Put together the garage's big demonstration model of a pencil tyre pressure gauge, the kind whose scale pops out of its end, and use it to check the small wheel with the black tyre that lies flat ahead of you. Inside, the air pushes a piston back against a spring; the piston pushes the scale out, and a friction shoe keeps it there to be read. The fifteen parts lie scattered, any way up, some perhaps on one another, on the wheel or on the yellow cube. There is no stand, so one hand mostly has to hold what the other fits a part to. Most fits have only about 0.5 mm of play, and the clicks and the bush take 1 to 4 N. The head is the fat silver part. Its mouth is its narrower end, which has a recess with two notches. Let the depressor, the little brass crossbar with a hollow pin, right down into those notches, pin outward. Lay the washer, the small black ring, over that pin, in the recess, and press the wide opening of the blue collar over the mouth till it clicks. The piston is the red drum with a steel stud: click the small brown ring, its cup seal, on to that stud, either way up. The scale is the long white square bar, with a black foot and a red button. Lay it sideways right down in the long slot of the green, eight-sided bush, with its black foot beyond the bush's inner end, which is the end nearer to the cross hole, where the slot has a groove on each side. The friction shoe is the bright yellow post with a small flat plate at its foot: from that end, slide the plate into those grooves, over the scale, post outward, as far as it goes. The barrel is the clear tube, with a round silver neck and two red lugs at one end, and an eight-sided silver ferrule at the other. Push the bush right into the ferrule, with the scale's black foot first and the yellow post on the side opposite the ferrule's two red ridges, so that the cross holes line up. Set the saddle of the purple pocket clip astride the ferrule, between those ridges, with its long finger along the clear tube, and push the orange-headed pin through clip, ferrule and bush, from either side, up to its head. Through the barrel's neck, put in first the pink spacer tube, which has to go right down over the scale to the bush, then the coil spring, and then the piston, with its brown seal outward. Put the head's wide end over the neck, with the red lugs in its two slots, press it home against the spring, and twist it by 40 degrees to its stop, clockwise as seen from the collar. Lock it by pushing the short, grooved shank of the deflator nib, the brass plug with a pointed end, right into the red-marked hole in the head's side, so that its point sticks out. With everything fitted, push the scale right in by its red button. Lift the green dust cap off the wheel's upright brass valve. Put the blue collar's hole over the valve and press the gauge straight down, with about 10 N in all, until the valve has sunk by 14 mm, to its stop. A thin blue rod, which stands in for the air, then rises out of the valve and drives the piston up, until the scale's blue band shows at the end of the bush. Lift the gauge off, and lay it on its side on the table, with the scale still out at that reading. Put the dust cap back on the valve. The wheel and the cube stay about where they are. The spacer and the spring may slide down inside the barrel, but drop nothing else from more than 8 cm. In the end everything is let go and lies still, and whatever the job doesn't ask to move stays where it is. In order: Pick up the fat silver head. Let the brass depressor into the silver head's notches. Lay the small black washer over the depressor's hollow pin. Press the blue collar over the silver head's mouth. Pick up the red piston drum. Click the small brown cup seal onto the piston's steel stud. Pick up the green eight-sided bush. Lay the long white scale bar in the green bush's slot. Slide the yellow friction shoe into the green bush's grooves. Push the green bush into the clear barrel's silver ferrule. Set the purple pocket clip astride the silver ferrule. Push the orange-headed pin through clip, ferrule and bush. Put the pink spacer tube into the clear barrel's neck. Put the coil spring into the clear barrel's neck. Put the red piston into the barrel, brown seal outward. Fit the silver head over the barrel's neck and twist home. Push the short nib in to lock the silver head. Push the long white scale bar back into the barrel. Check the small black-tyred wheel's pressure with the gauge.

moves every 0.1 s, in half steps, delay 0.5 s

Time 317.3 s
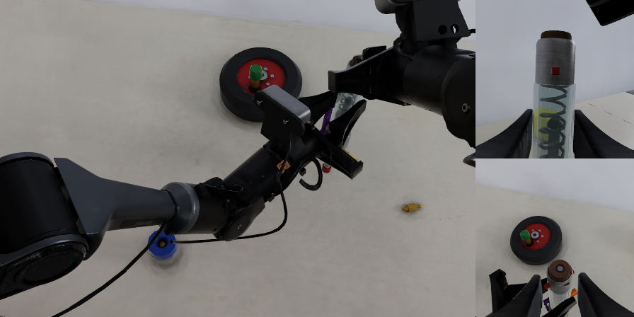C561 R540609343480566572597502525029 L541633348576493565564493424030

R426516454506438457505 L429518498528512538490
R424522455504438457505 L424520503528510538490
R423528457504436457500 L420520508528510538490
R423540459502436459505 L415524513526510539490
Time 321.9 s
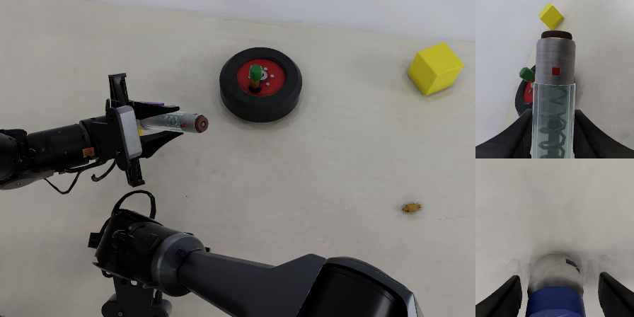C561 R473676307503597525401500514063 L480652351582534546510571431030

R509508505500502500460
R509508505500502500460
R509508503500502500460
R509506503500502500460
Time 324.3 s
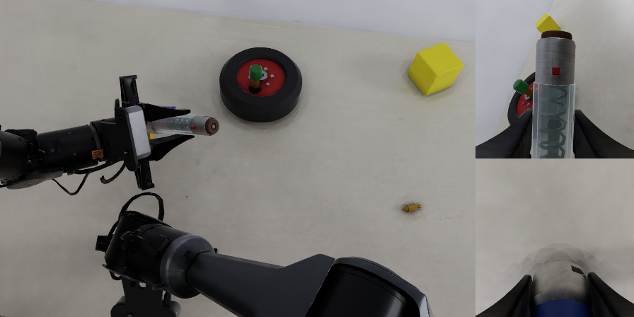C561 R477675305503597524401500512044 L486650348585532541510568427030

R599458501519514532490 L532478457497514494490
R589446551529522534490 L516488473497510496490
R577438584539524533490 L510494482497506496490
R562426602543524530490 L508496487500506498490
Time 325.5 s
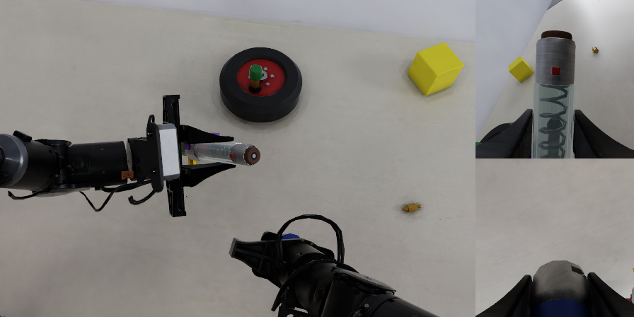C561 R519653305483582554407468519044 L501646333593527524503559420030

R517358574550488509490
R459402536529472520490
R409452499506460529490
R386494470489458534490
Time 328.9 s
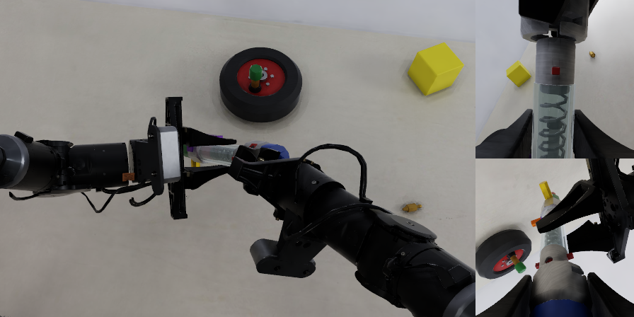C561 R507632324451553569422438492044 L501645333594527522502559420030

R498510500 L505494495
R500510500 L505496495
R500510500 L505494495
R500508500 L505494495
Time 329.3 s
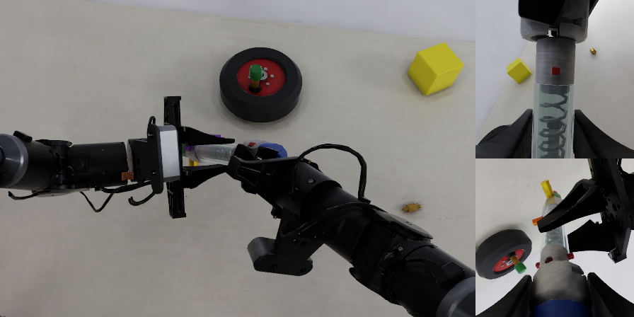C561 R507633324451553569422438492044 L501646333593528523502559420030

R500506500 L505494495
R500506500 L505494495
R507496493 L505494495
R514484488497502496490 L505494495
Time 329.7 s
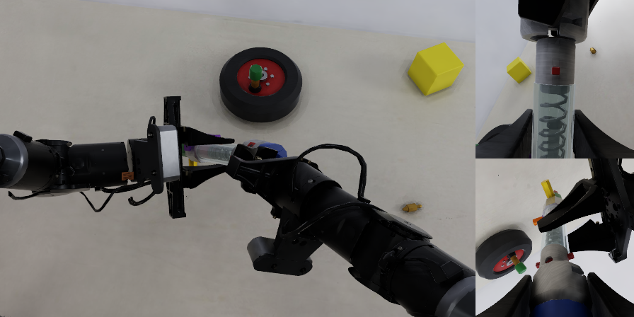C561 R507633324451553569422438492044 L501646333593528523502559419030

R518486485 L503494495
R518490487 L502496500
R515494492 L497502505
R511498494 L495504507
R509498495 L495506507
R510500497 L495506507
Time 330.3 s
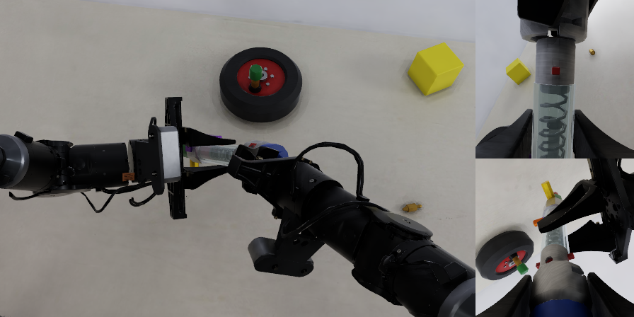C561 R508632323452555568421439493044 L502645332594527522502559419030

R510500497 L495506507
R510498497 L495506507
R510500497 L495506507
R508498497 L495506505
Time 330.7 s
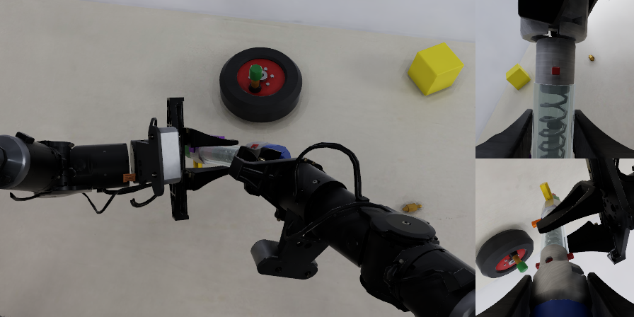C561 R508631323452555568421439493044 L502645332594525521502559420030

R504496499 L495506505
R502496500 L495506505
L495506505
L496506503
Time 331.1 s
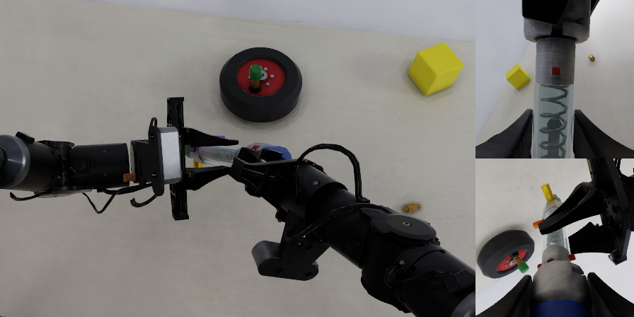C561 R508632322452555568421439493044 L502645332594525521502559420030

L498504502
hold
hold
hold
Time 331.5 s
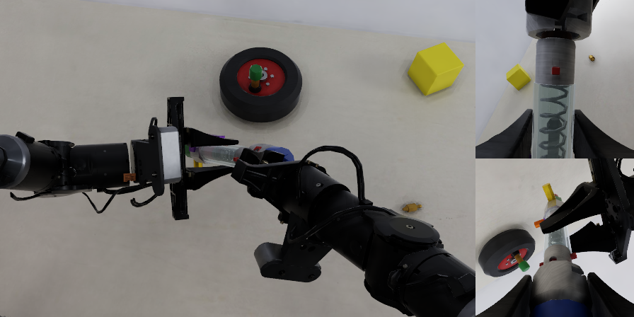C561 R509631322452555569421439493044 L502645332594525521502559420030

hold
hold
R504502501
R507502503500500502490
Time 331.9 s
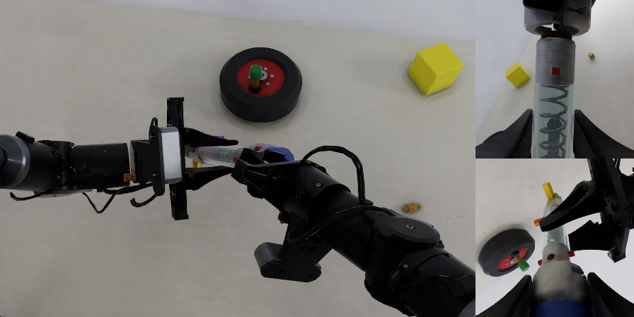C561 R509631322452555569421439493044 L502645332594526522502559420030

R504502501
hold
R493498497
R491496497
R491496497
R493498497
R496498499
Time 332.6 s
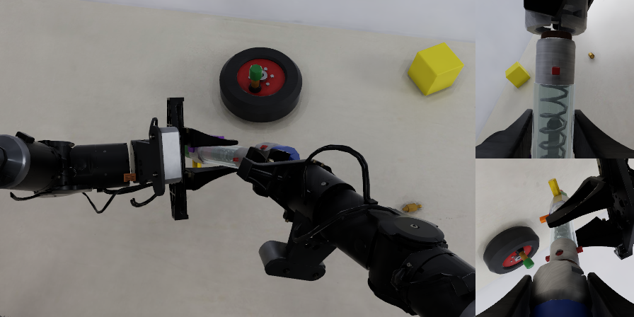C561 R511632323454555569420440494044 L502645332594527522502559420030

hold
hold
hold
R498500500
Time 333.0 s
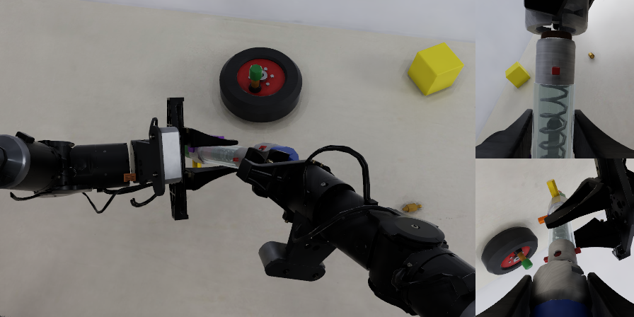C561 R510632322452554569421439493044 L502645332594527522502559420030

R496502501498502500490
R492504501
R490506503
R491508507
R493512509
R491514509
R491514509
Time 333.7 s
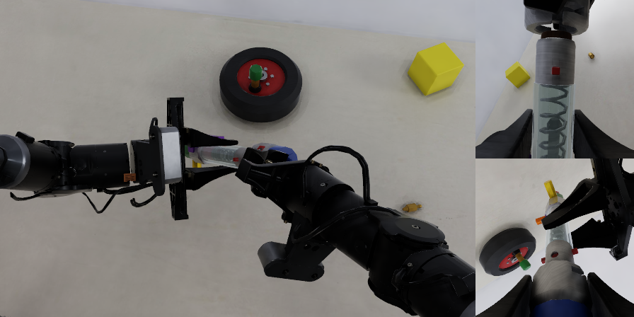C561 R510631322452554569422438494044 L502645332594527522502559419030

R489512510
R491510509
R491506507
R493506505
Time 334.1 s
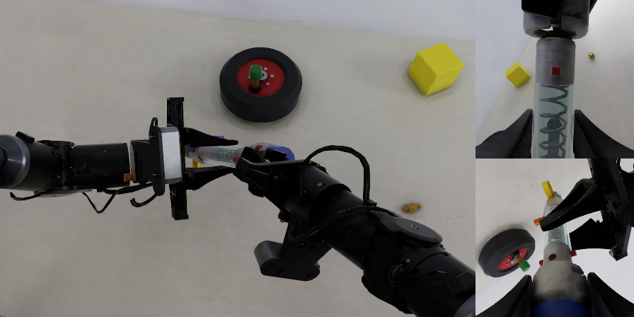C561 R509632323452554569422438494044 L502645332594526522502559420030

R495504505
R495504505
R494504503
R494504503
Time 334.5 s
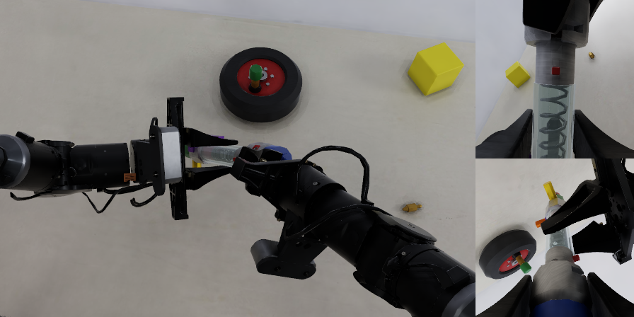C561 R508633324453554569422438495044 L502645332594527522502559419030

hold
hold
hold
hold
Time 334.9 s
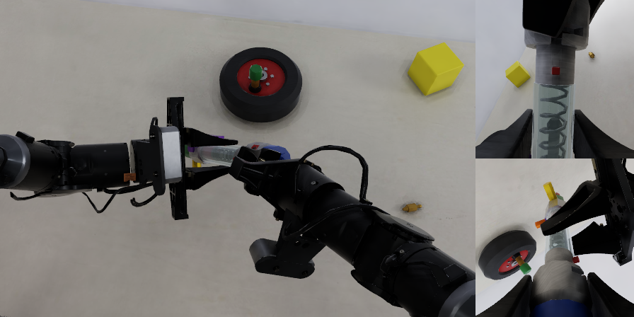C561 R508634324453554569421438494044 L502645332594527522502559419030

hold
R498504502
R495508505
R493508505
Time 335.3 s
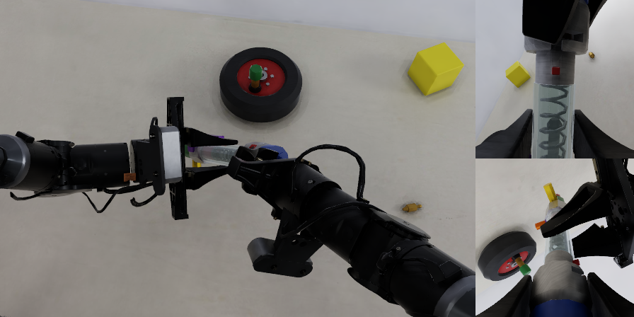C561 R508634324453555569421439494044 L502645332594527522502559419030

R493510505
R491512507
R493510505
R493510507498498502490
R491512507
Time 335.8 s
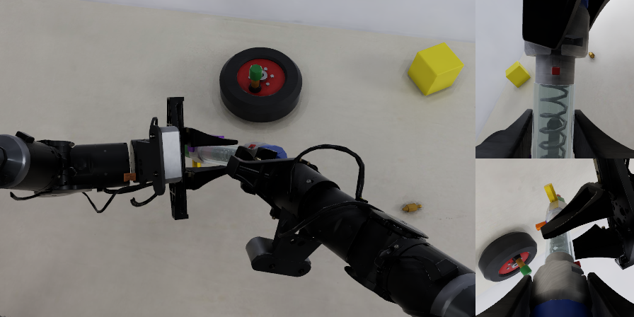C561 R507635325453555569421439495044 L502645332594527522502559419030

R491510505
R493512505
R495514507501500504490
R495512505
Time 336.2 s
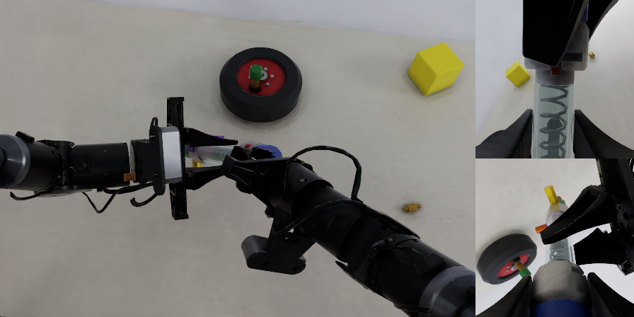C561 R506636326453555569421439495044 L502645332594527522502559419030

R495516505498498502490
R494520503494498503490
R494520501494496503490 L503498495
R494524501494496503490 L505496493
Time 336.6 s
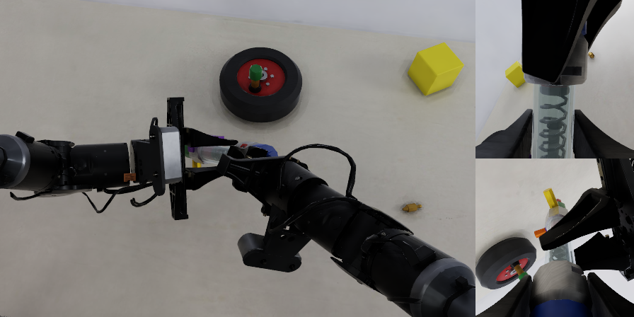C561 R505638327452555568421438495044 L502645332594527522502559420030

R494528501496496501490 L507494493
R494526501496496501490 L507492493
R496522499 L509490491501504496490
R498520498 L509486491501504494490
